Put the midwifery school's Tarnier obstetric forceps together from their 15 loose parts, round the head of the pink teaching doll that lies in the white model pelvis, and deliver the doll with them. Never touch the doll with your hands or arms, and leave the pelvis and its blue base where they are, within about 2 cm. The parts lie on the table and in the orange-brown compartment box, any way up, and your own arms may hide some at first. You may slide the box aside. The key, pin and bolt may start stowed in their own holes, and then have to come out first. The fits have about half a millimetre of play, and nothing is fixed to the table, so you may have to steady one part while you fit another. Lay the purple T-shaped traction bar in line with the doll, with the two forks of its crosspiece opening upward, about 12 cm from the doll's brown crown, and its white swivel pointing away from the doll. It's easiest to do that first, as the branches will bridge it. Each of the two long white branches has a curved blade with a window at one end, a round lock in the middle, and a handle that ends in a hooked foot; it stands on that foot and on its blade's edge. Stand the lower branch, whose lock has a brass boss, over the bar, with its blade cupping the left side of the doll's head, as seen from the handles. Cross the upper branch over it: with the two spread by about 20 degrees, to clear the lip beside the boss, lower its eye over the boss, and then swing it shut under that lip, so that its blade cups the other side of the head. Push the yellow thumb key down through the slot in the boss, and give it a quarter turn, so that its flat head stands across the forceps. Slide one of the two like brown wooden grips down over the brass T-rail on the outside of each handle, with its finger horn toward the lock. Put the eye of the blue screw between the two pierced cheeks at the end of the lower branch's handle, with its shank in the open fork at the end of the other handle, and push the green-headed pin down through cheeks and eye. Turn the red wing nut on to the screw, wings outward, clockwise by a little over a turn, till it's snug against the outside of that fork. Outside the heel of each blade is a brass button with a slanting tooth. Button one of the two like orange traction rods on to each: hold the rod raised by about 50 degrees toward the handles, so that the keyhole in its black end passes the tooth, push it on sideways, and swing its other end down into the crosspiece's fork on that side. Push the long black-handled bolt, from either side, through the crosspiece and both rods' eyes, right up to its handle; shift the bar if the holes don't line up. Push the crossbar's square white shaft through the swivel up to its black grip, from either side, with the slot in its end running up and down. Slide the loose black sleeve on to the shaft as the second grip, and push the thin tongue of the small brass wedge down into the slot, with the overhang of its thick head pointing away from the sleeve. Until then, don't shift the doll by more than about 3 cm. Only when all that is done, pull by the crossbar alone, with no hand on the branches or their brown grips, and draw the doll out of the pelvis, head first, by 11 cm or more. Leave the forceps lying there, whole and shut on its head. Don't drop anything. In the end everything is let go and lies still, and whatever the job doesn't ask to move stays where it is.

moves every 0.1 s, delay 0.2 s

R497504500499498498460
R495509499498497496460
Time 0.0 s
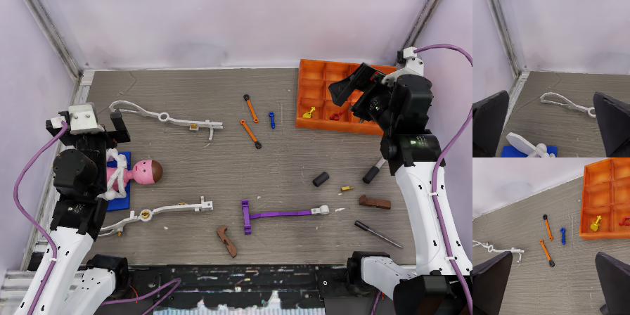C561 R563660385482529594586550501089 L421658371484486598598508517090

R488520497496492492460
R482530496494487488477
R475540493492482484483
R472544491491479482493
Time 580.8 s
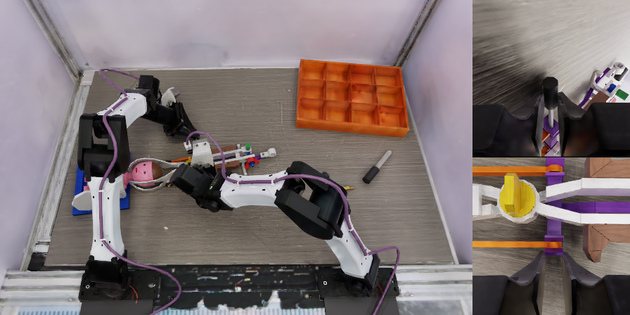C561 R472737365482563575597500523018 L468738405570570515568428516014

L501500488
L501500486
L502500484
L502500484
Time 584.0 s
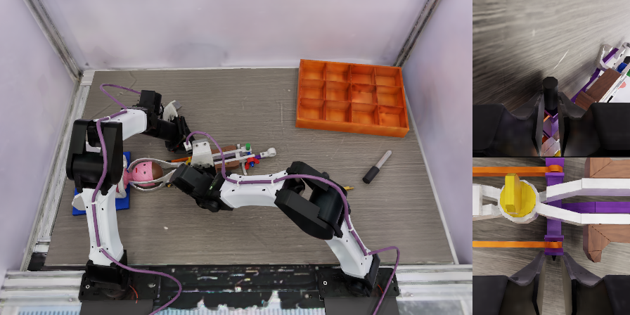C561 R472737365482563575597500523018 L470738391570569516568428515014

L499500497
L500500498
L500500497
R500500500500500500514 L500500498499500500514
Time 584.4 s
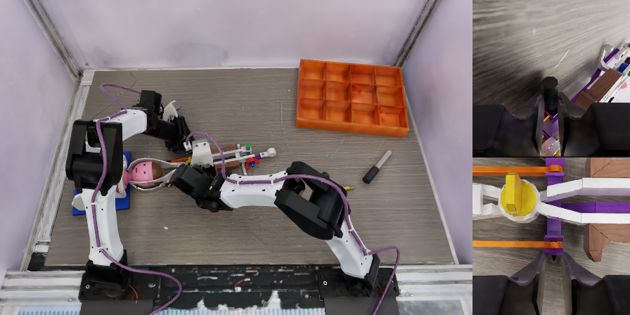C561 R472737364482563575597500523018 L470738391570570517568428515014

R500500500500500500514 L500500498499500500512
R500500500500500500513 L500499499499500500509
L499501502
R499501499 L499501503
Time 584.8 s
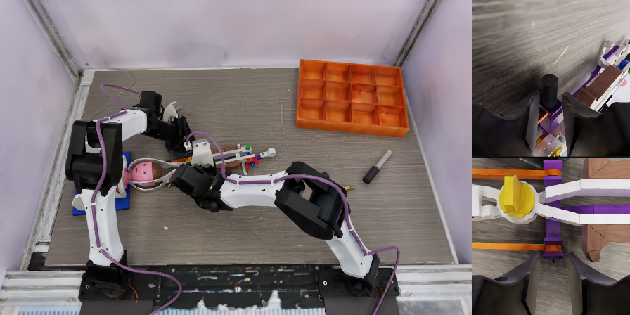C561 R473736365483563576597499522030 L470738389570570515568429516025

R499501499 L499501503
R498501499 L499501503
R498501498 L499501503
R498501498 L499501503
R499499496 L499501503
R499497494 L499501503
R501491486 L499501503
R503484478 L499501503
R509471478498501500500 L498499503
R515464479497502498500 L496497502
R519469482497503497500 L497497501
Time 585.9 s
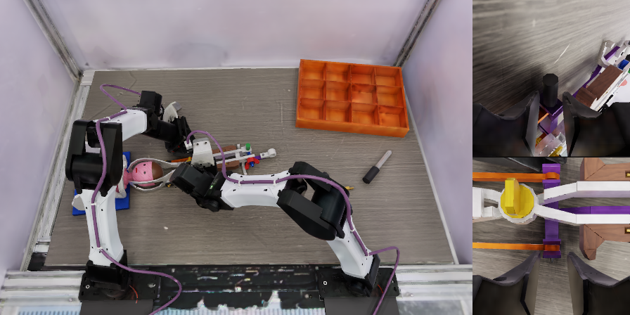C561 R473732363482562576598501522030 L470738389569570515568429516025

R520476493497503495500 L496492501
R518483500497503495500 L496489501
R517488505497503495500 L495486502
R516490506497503495500 L495484502
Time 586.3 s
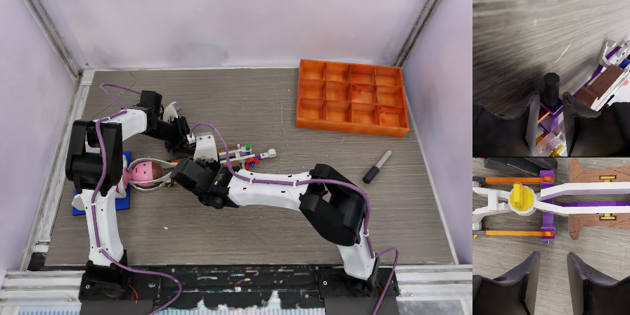C561 R476722361483564575598502521030 L470738389569571514569430516025

R516491507497503496500 L495482503
R512491505498502497500 L496481503503500497500
R510492502498501498500 L497479504503500497500
R509493501498500498500 L498478504503500497500
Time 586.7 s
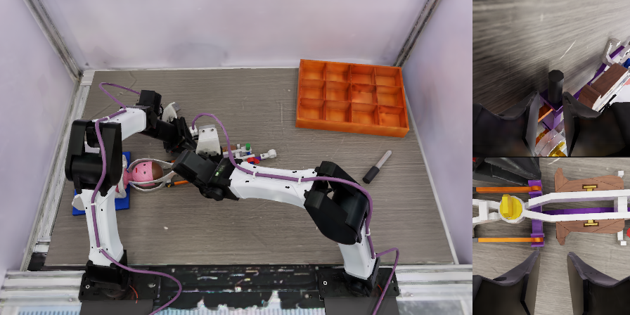C561 R479719365488565575599499517030 L469738388567573513571431517025

R508492501498500498500 L498477504503500496500
R507491502 L498476504504500496500
R506493500 L498476505504500496500
R505495498498499498500 L498476505504499496500
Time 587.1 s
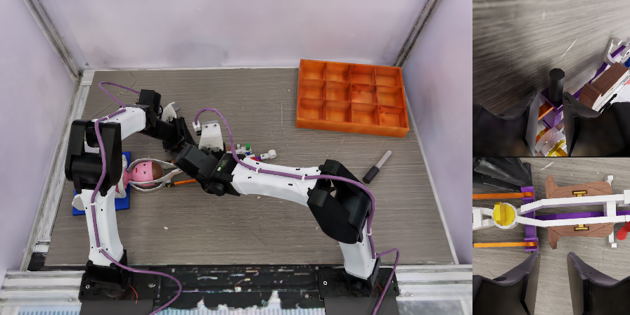C561 R481717366489565575599499515030 L468737388567573513571432517025

R504497496497499498500 L498476505504499496500
R502499496498499498500 L499477505504499496500
R502500496498499499500 L499477505504499495500
R503501496 L500477505504499495500
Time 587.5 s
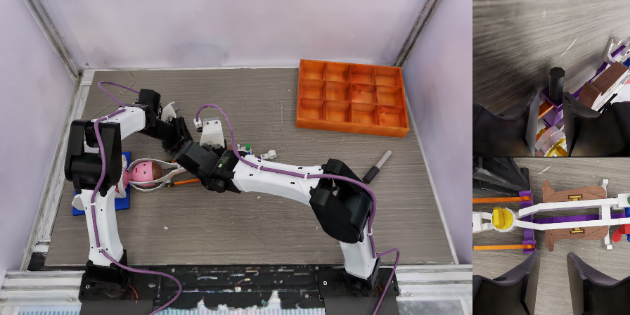C561 R481716367490565575599499515030 L468737388567573512571432517025

R503501496 L501479505504500495500
R502501497 L503483505504500495500
R502500498 L505490505503501496500
L504496505502501497500
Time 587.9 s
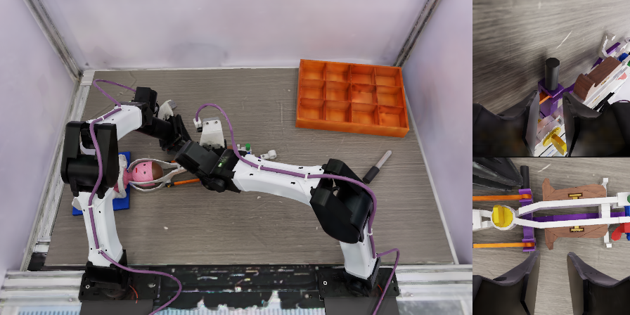C561 R482716366490566574599498515030 L467733388567573514570431517025

L502499505
L501500505
L500502504
R501502500 L500503503
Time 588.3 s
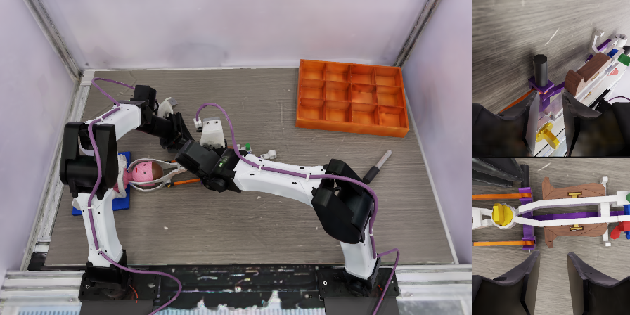C561 R482716366489567574599499516030 L468731388569571514569429516025

R501502500 L500504503
R501502500 L500504502
R501502500 L499504501
R500502500 L499505500
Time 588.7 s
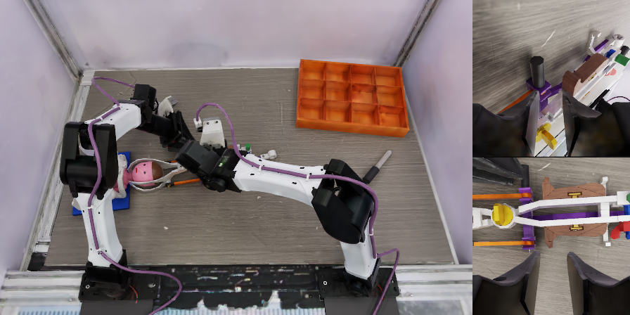C561 R482716366489567574599499516030 L468730389570570515568429515025

L499505499
L500505499
L500504499
L500503499
hold
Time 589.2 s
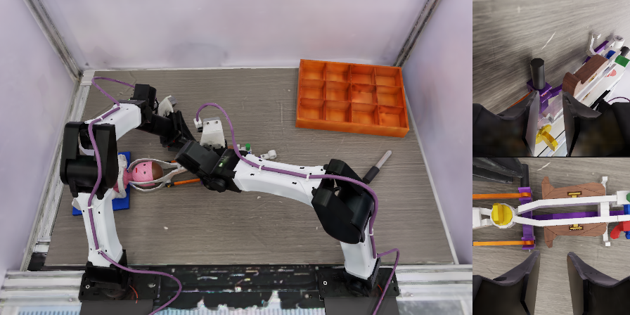C561 R482716366489567574599499516030 L468731389570570515568429515025

hold
R514488513498502499500 L505483502505501505500
R529474526496505498500 L511466505509502509500
R540473532495507497500 L516461506513504512500
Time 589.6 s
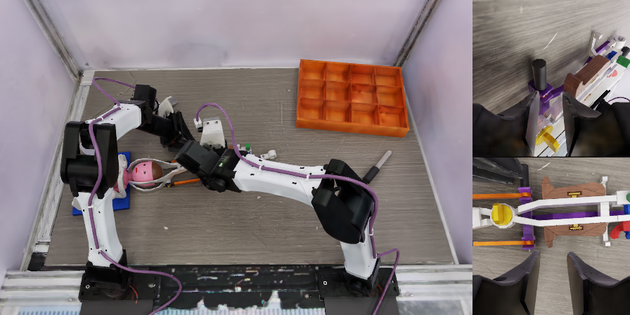C561 R482716366490567574599498516030 L468731389570570515568429515025

R541471531495508499500 L520458504515505514500
R539478523495506499500 L521461501515506514500
R525488511495503499500 L513474499510504512500
R525493510494503499500 L510481499510503512500
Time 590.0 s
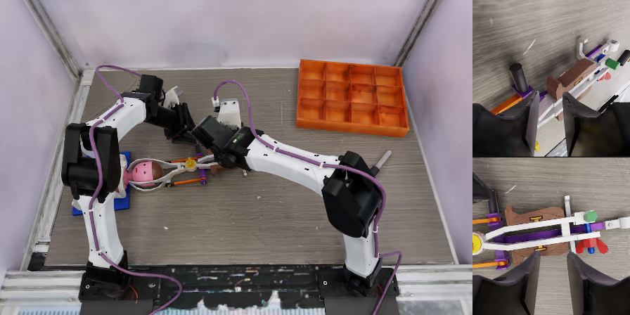C561 R496710377499570571600496505030 L474723392564574521575434503025

R528493511494504499500 L510485499510502512500
R535492515494506500500 L514483499513503513500
R528489514496505501500 L513480499512503511500
R529488512496505501500 L515478502515503510500
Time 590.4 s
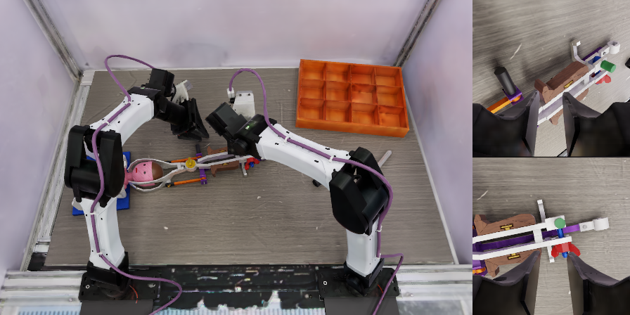C561 R506711381505575566600493500030 L477722392557579523581442496025

R529488510496505501500 L514478506516503510500
R535489511495506501500 L516479507518503511500
R529489510496505502500 L514480507517502509500
R531489508496505502500 L516479508518502508500
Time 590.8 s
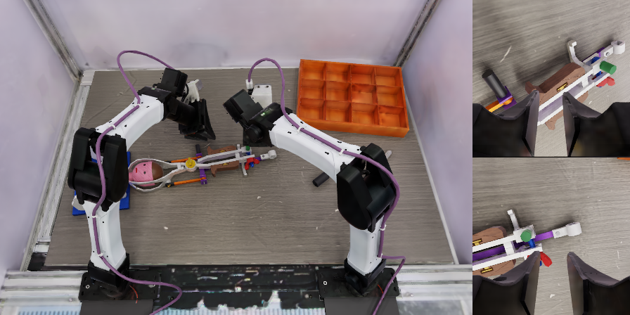C561 R517711386511578561599492493030 L482721392551582527586450488025

R531489506496505502500 L517477510520501508500
R536490506495506502500 L519478510521502509500
R530491505496505502500 L516480507518501507500
R532492503495506502500 L517482506518501507500
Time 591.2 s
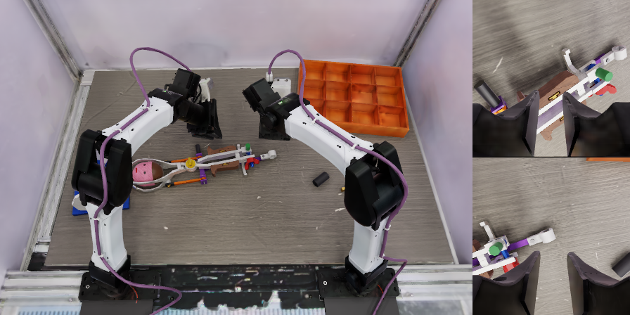C561 R529710389515581557599492485030 L487720393546581535589459479025

R532492500494505503500 L516482506519500507500
R538492500494507503500 L518482505521500508500
R531491500496506503500 L515483503518500506500
R531491498496506503500 L517481503518500506500
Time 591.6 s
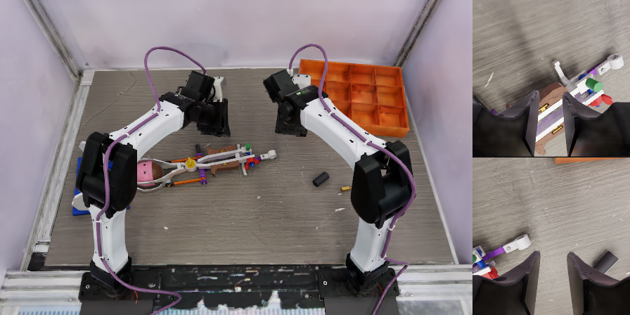C561 R541710390519584550597492477030 L493719394542580543590468471025

R530492495495505503500 L517479504519499505500
R537493494493507504500 L520477503521499506500
R531494494494506503500 L516478502519498505500
R532493492494506504500 L518475500520498504500
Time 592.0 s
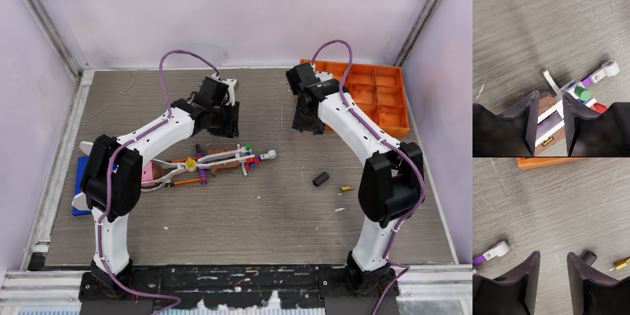C561 R551709390521586546595493471030 L499718394540577550590475465025

R530491490495506504500 L518473501521497503500
R535490489495507505500 L520470500523497503500
R529490491496506504500 L517471500520497502500
R530492488495507505500 L518468497520497501500
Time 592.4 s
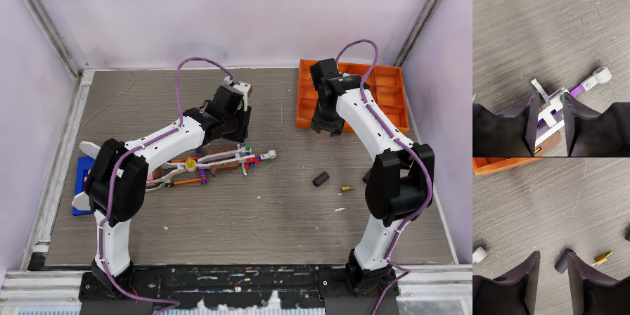C561 R563709388522590539592493462030 L505717392538572559591485460025

R529493485494506505500 L517466496521495500500
R534492483494508506500 L520464494523495500500
R528491486496507505500 L516466495520495499500
R527495484496507506500 L517463491521495498500
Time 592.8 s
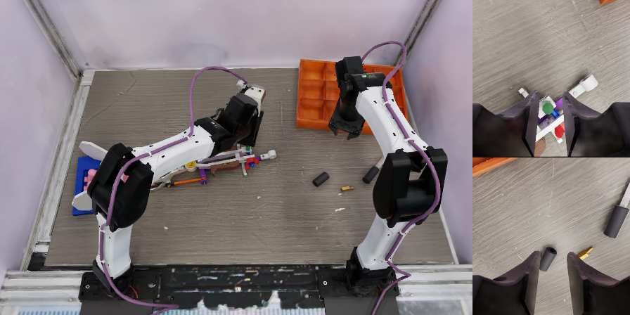C561 R577708385523592531588494453030 L513714390536563569590495457025

R525500482496507507500 L515460490522493498500
R530504479495508508500 L517457485524492497500
R523505481495507506500 L514460489520493496500
R517517484495505506500 L513459484519493495500
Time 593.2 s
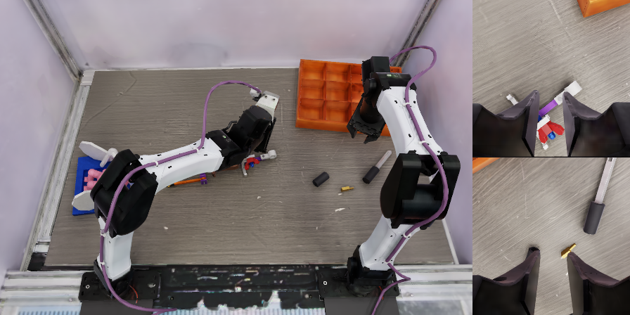C561 R588708381521594526583497444030 L520710386535553577590503457025

R510527486496503506500 L509457483520491494500
R511537486497503506500 L509454477521490493500
R511529493499504505500 L508458479518491493500
R512527496501504504500 L507457475518491491500
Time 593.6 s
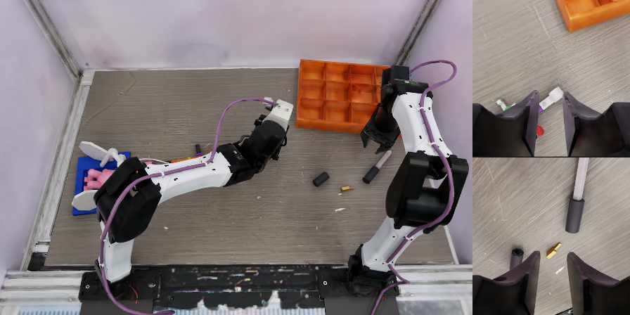C561 R593713375519596519579497439030 L526706381535543583591507458025

R511528497503504504500 L502457474517489490500
R512537491501504505500 L500456469518488490500
R510529493501504504500 L499459474515489490500
R505514502503502503500 L497459469514489489500
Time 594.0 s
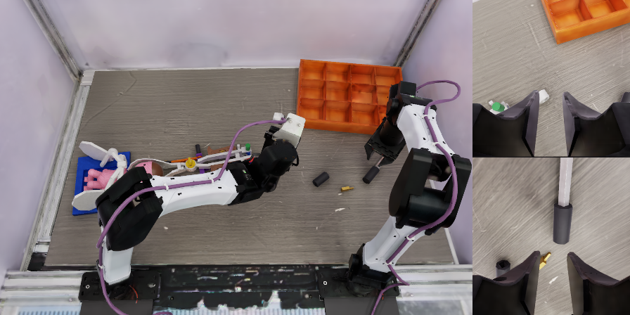C561 R599725369516598515575498434030 L532699372534528590592510462025

R500504509504500502500 L492461468513487488500
R498502507502499502500 L489462464513487488500
R497502504 L489465469511488488500
R497503502 L487469471509489488500
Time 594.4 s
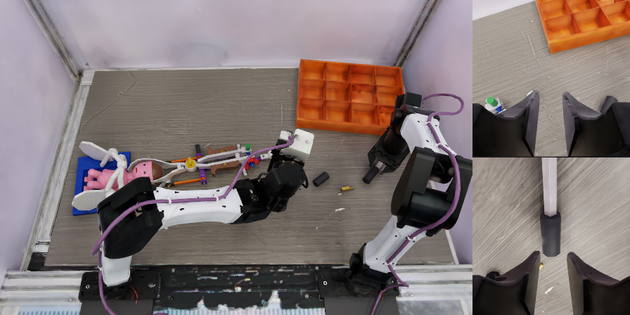C561 R601728369515597517574500432030 L536692362531516594594509467025

R498502502 L483472477506489489500
R498502501 L481475479505489490500
R499502501 L482477480504490491500
R500502501 L484479480504492491500
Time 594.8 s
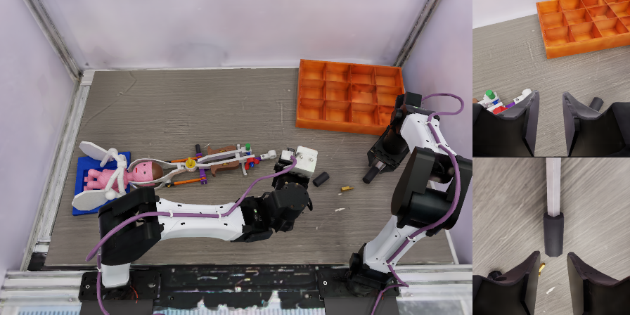C561 R600728370514597517574501433030 L536689355528509596596505471025

L485483483503493493500
L484485486503493494500
R500499501 L485485487502494494500
R500498502 L486486486502494494500
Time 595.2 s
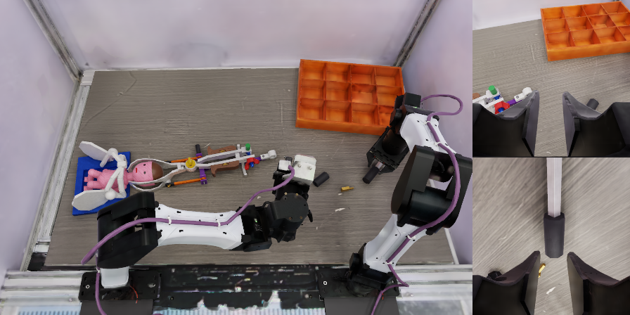C561 R600729369513598516574501433030 L536686351525505597597502475025

R500498501 L486486485502494494500
R500498501 L487487487501495494500
L487489491501496495500
L487490494501496496500
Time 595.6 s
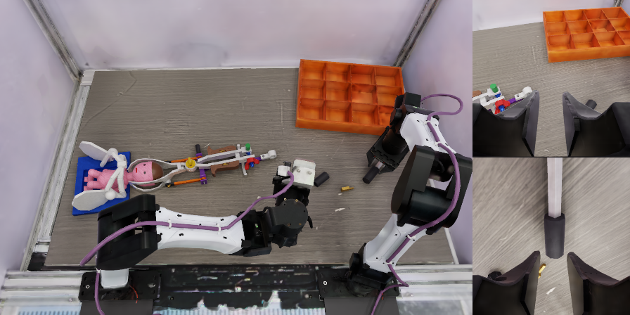C561 R600729370513598517574501433030 L535684348523503597597500477025

L487490495501496496500
L487490495500496496500
L488491494500497497500
L490492495500497497500
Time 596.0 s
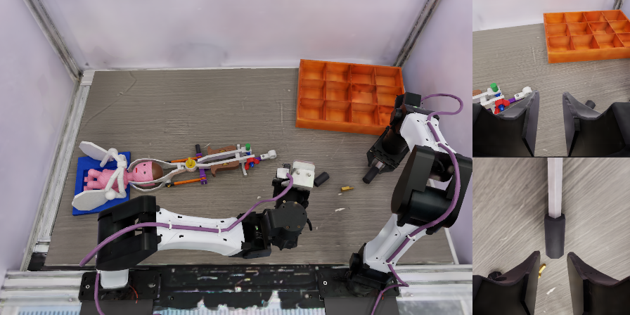C561 R600729370513598517574501433030 L535684348522502598598499478025

L494495496
L497500498
L500504499
L501503500
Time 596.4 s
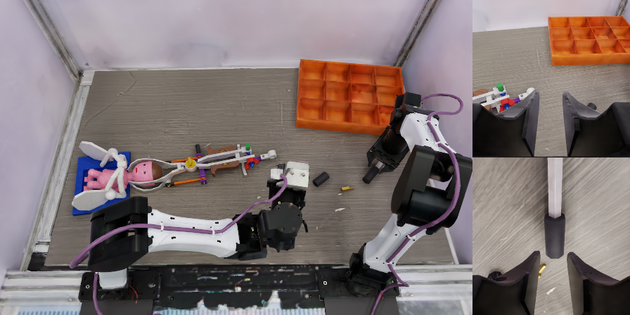C561 R600729370513598517574501433030 L532680346519501598598497481025

L502502500
L502502500
L502502500
L502502500
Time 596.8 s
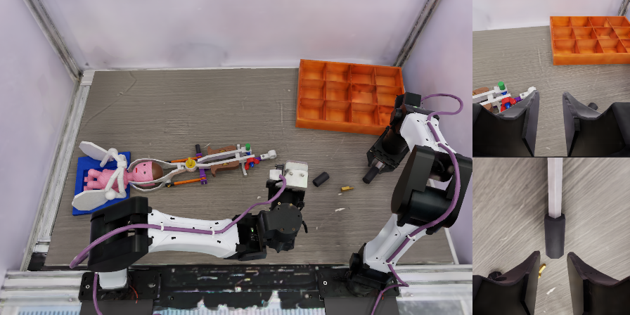C561 R600729370513598517574501433030 L531681346519501598598496481025

L502501500
L502501500
L502501500
L501501500
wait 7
R502508502500500499511
R503515503500500499511
R504518503500500499508
R504522503
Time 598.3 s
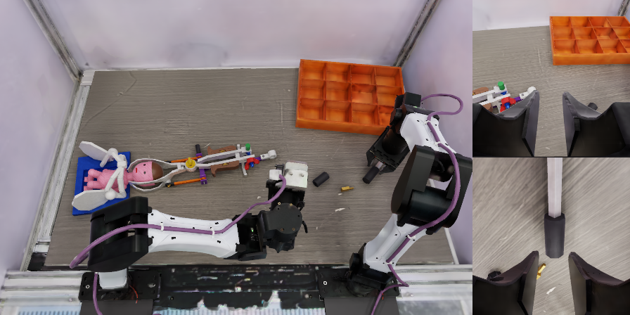C561 R600729370514598517574501433041 L531681346519501598598496481025

R503526500
R502527499
R502526498
R503522498
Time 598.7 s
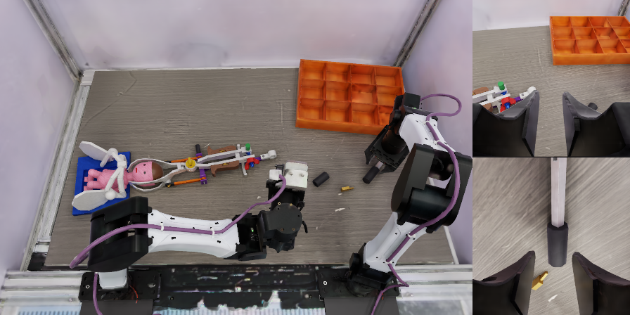C561 R601732372514597519574502433041 L531681346519501598598496481025

R503521498
R503521498
R503522497
R502520496
